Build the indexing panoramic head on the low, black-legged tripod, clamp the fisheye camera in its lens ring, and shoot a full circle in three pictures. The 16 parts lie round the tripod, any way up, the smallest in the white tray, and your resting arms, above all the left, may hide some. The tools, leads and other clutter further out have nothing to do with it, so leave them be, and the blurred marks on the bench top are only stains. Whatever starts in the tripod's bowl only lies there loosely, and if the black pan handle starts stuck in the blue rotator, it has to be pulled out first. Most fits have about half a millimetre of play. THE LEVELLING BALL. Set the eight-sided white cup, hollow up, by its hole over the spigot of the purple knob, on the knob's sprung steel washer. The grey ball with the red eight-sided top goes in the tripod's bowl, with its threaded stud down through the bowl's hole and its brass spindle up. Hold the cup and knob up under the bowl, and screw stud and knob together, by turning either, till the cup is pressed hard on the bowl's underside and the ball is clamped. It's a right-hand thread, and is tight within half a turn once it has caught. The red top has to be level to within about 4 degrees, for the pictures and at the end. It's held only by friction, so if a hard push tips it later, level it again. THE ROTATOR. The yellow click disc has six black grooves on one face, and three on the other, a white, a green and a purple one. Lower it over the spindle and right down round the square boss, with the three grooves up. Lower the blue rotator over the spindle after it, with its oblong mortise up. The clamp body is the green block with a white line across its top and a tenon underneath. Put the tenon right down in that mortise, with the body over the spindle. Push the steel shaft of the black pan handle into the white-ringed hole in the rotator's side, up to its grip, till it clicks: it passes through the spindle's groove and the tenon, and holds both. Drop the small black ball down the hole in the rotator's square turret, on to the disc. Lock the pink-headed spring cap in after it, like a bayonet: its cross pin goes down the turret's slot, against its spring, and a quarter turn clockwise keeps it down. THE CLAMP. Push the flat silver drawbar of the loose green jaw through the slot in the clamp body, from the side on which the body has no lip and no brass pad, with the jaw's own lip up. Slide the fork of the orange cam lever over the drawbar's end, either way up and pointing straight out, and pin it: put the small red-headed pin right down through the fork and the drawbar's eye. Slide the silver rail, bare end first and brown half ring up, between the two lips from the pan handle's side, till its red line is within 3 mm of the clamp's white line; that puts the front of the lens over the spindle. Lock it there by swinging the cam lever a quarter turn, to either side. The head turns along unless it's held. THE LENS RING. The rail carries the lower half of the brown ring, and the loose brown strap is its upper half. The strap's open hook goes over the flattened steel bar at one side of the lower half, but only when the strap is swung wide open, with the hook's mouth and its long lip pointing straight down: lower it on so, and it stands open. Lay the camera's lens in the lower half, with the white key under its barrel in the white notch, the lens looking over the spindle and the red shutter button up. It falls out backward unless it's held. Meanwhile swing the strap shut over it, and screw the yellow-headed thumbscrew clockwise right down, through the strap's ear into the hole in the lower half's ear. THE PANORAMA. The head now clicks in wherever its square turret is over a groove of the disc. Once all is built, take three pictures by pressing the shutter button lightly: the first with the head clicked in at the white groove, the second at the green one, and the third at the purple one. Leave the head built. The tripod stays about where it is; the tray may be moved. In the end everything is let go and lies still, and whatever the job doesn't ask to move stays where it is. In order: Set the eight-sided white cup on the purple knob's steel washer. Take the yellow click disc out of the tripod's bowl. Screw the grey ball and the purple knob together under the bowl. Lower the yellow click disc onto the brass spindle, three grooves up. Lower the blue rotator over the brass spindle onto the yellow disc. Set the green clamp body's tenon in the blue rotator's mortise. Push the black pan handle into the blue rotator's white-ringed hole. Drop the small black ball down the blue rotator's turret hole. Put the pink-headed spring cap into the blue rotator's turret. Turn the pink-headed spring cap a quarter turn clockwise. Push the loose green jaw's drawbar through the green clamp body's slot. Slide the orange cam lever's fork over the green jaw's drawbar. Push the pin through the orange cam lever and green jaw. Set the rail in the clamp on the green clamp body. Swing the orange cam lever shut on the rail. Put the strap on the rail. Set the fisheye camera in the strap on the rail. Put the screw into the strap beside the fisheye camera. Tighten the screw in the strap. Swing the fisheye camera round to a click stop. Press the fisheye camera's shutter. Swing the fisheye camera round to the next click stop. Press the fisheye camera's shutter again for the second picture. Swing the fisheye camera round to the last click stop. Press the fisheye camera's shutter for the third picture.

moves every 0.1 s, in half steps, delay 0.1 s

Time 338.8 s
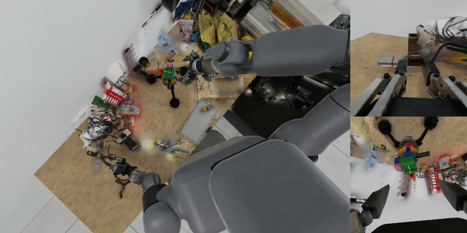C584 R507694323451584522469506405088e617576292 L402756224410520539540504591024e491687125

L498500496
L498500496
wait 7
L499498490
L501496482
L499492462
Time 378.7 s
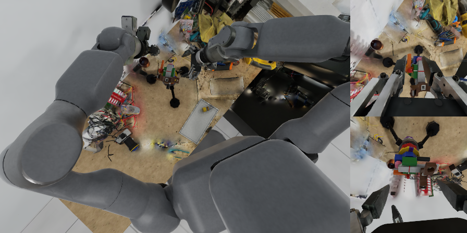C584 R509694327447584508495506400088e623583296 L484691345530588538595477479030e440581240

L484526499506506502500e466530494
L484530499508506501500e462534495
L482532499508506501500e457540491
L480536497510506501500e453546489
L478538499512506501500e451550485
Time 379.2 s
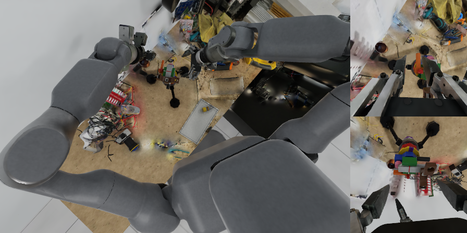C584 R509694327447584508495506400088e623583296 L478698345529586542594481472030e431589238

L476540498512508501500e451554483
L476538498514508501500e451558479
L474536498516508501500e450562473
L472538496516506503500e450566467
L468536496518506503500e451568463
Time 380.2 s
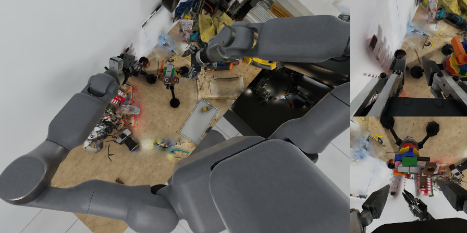C584 R509694327447584508495506400088e623583296 L460715343528572564591502458030e408620219

L450520475525502510500e475564423
L446516470525502512500e482560417
L445510464525502514500e488554413
L443506456525502516500e494548408
L443504450525502520500e502542404
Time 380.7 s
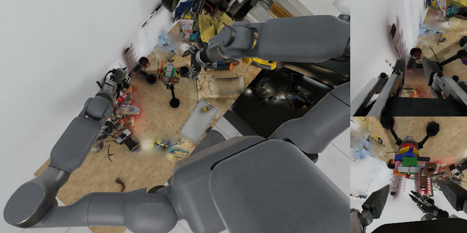C584 R509694327447584508495506400088e623583296 L444718334521557579587526458030e404635197

L442502442522502523500e507534401
L445498433520502525500e515524401
L447492427520504527500e521514398
L453492421518506529500e527504400
L456492417514508533500e532496404
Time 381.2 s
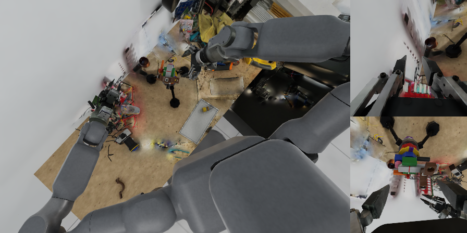C584 R509694327447584508495506400088e623583296 L430717317512545588575554462030e407640172

L466492412512510535500e538486407
L472490408508512536500e542476411
L480494403504514536500e547466417
L488496403501516538500e549458423
L495496400499520538500e551450430
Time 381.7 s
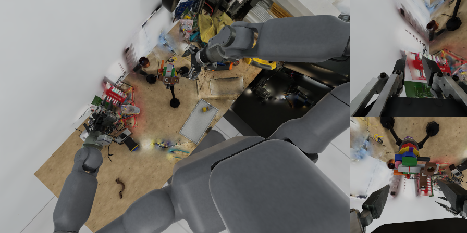C584 R509694327447584508495506400088e623583296 L423716296509543590550576459030e417635152

L501498400494522536500e556444438
L505504397490522537500e557438446
L511506397486524537500e557432454
L515510395482528537500e558428464
L517510395480530535500e558426472
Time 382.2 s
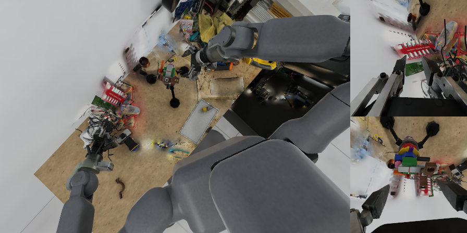C584 R509694327447584508495506400088e623583296 L424717270511553584512583446030e431620138

L517512395478530534500e557424482
L519514393474530532500e555424490
L519516391472530528500e556424498
L515516391470530526500e552426505
L511514391468530526500e551428511
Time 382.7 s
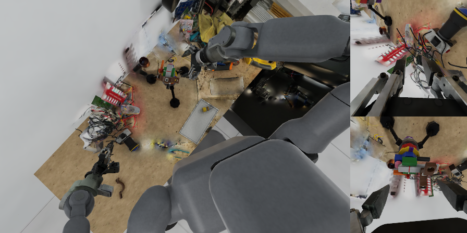C584 R509694327447584508495506400088e623583296 L428721242513574566472567431030e445602134

L511508393468530524500e551430517
L509504393467528520500e547434521
L503502396467526518500e544440523
L499498400467526516500e540444527
L500494406469524516500e538448530
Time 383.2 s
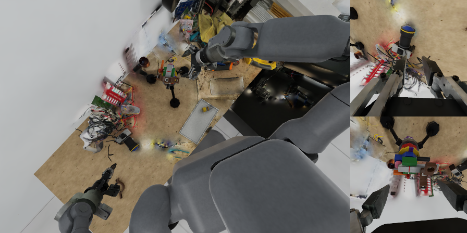C584 R509694327447584508495506400088e623583296 L429723212510593535441534427030e458585139

L496490412469522514500e536452530
L497488418471520512500e530458528
L493486426473520510500e528464528
L494486434476518508500e524468526
L492484444478514507500e522472525
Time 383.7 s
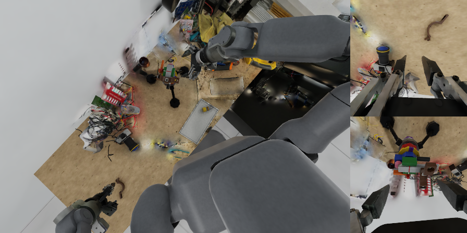C584 R509694327447584508495506400088e623583296 L427721192503599511426510434030e466575145

L495486452482510507500e519476521
L493488462486510505500e515482517
L496490474490508503500e509488513
L497492484492504503500e505492508
L499496492e502496504
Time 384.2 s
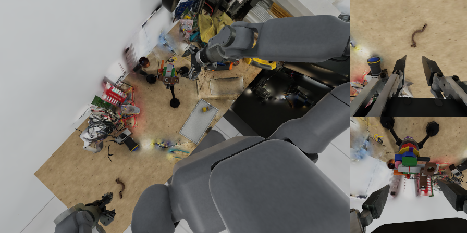C584 R509694327447584508495506400088e623583296 L426718184500600500421500438030e469571149

hold
hold
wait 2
L500514498
L500528500
L504552502e430502537
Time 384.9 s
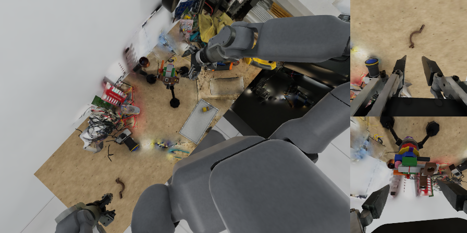C584 R509694327447584508495506400088e623583296 L425719184499600499421498439030e467571149

L504568500e411508544
L507560489
L504558494
L498566496
L502572496e424550505
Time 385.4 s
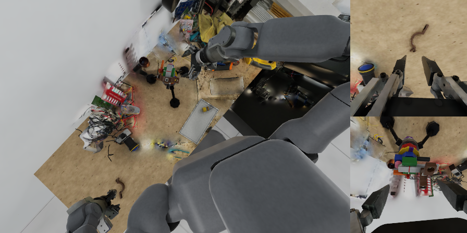C584 R509694327447584508495506400088e623583296 L426734184499600499421498439030e450577154

L502572496e426554507
L502570494
L502562496
L500542494
L498534496
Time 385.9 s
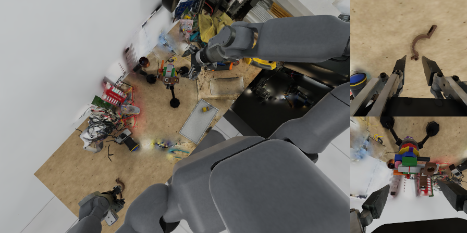C584 R509694327447584508495506400088e623583296 L426751184499600499421499439030e434590154

L498532496
L500530498
L498524496
L498520496
L498516496
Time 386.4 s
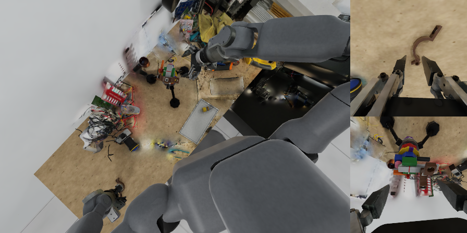C584 R509694327447584508495506400088e623583296 L426758184499600499421499438030e428596154

L498512496
L498512496
L498514496
L500514498
L500510498
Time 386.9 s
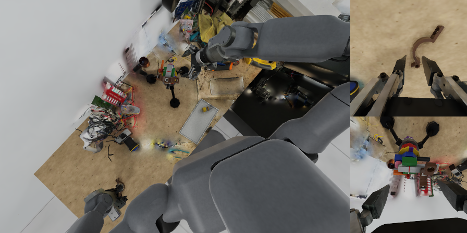C584 R509694327447584508495506400088e623583296 L426761184499600499421499438030e426599155

L500504498
L498502496
L498502496
hold
hold
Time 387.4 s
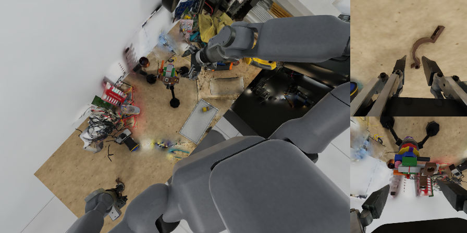C584 R509694327447584508495506400088e623583296 L426761184499600499421499438030e425601155

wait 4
L500508502
L500518502
L500524502500500498500
L498524500
L498520498
L500518498
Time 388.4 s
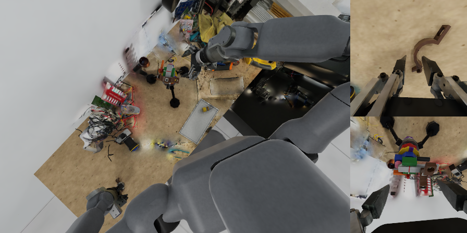C584 R509694327447584508495506400088e623583296 L426766185501600500421500439030e422605155

L498514498
L498512500
L498510498
L498512498
L498512498
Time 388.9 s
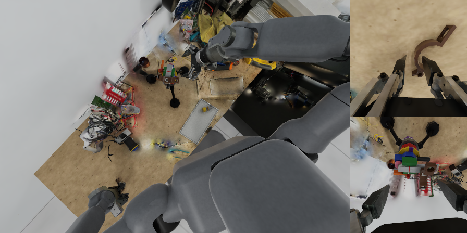C584 R509694327447584508495506400088e623583296 L426770185501600499421500439030e421608156

L498506498
hold
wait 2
L498504498
L498508498
L498510498
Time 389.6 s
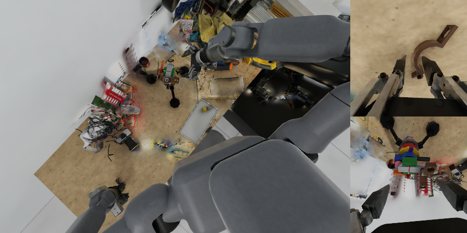C584 R509694327447584508495506400088e623583296 L426771184500600499421500439030e420609156

L498510498
L500506498
L500504500
hold
hold
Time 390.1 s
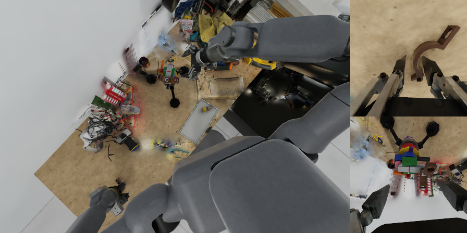C584 R509694327447584508495506400088e623583296 L426773184500600499421500438030e419611156

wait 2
L500500500500500500470
L500500500500500500470
L500500500500500500479
L500500500500500500493
L500500500500500500493
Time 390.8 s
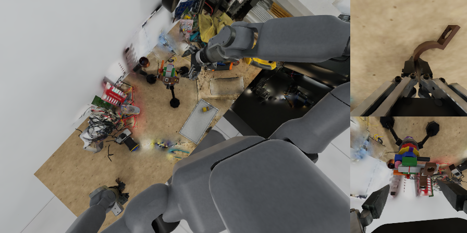C584 R509694327447584508495506400088e623583296 L426773184500600499421500438007e419611156

L500500500500500500493
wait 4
L500490500
L500480500
L503466510500494496493
L507458522500488494493
L507458542501480492493
L509462551503474488493
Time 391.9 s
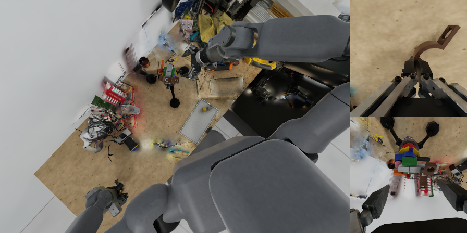C584 R509694327447584508495506400088e623583296 L427765186505600497427502431007e422606155

L508466558503468488493
L506468558501466488493
L506470560501466488493
L504470560503468488493
L506468558503468486493
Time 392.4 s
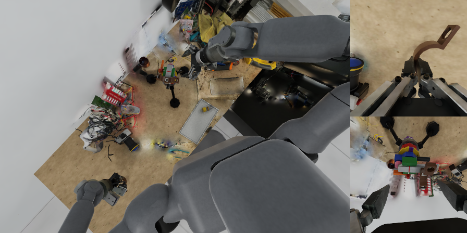C584 R509694327447584508495506400088e623583296 L430758198517599501450509414007e424605152

L506468558501466486493
L504468558501466488493
L506468560503468486493
L508464564505470482493
L509460570507472482493
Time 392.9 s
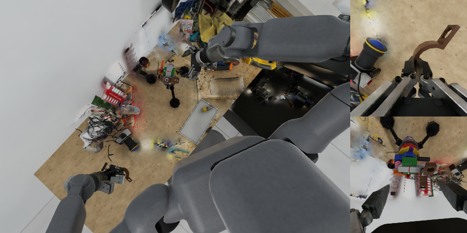C584 R509694327447584508495506400088e623583296 L434750211530595509481515403007e424606152

L507456578511474479493e495502508
L509454580512476475493e493504509
L509454578510476475493
L509454578510476475493
L511452579512476475493
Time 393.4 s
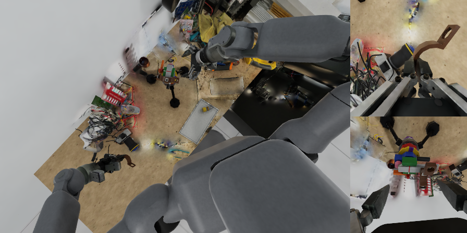C584 R509694327447584508495506400088e623583296 L439737232547584527512525404007e422608153

L511452577512476475493
L513452577512476475493
L513452577510476475493
L513452577510474475493
L513452581510474475493e492530495
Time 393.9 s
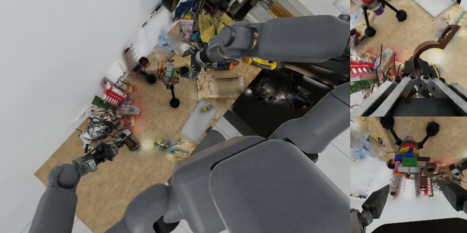C584 R509694327447584508495506400088e623583296 L442726250556569545537527411007e420611154

L510462563507480482493e493530492
L507474544503488490493
L504480530500492494493
L508482526502494494493
L506484524502494496493
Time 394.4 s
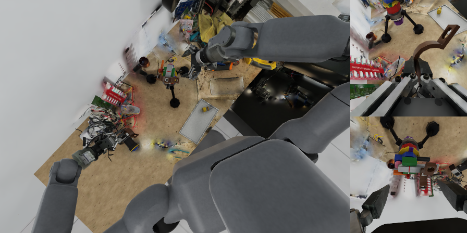C584 R509694327447584508495506400088e623583296 L444719263557561555553524419007e419616153

L503488520502494496493
L503486518
L503488516502498498493
L503488516502496498493
L505490516502496496493
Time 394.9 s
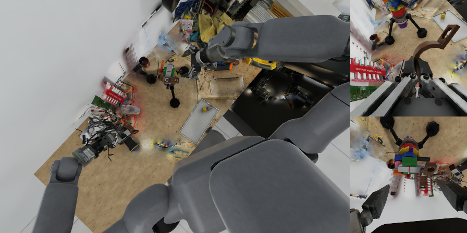C584 R509694327447584508495506400088e623583296 L445717266557559557556523421007e419617153

L503490514
L501492510
L498494506
L500496504
L500496504
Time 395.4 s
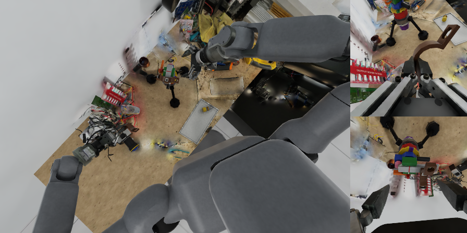C584 R509694327447584508495506400088e623583296 L445716267557558558558522421007e418618153

L498496504
L498496504
L500496504
L500496504
L500496504
L500496504
L500496504
L500496502
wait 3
L504484528500490494493
L510470553499482488493
L516462565499482486493
L511476541499490490493
L511474541499490492493
L510470553499484488493
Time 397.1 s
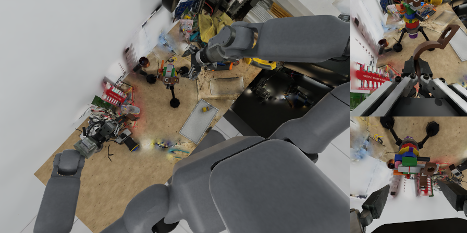C584 R509694327447584508495506400088e623583296 L447710278554554565569515429007e417621154

L516460565501482486493
L511476539499488492493
L513474539499488490493
L512470553499482484493
L518466559501484484493
